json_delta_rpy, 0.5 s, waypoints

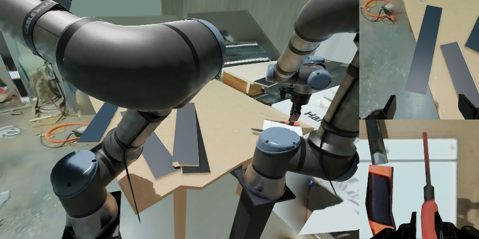R 262 -621 68, -1 0 -100, 79 -61 -1, 27. L 371 369 403, 46 -1 -89, 3 -100 3, 88. Camera -401 111 584, 83 -18 -53, -22 -98 0

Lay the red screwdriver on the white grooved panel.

{"right": {"position": {"x": -1.0, "y": 2.3, "z": -29.2}, "rotation": {"roll": 0.1, "pitch": 0.2, "yaw": 0.0}, "grip": 0.06}}
